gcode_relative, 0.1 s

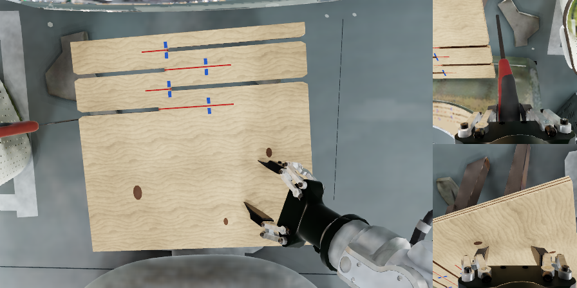R 371 -119 222, 22 60 -77, -94 34 -1, 64. L 472 197 381, 63 -11 -77, 4 99 -10, 31. Camera 529 -159 954, -13 13 -98, -4 -99 -12

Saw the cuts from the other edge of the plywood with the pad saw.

T1 G91 G1 X-0.6 Y-0.7 Z-1.0 A0.0 B0.0 C0.0 S64.3
T2 G91 G1 X-1.2 Y-1.5 Z-6.1 A0.0 B0.3 C0.4 S0.0
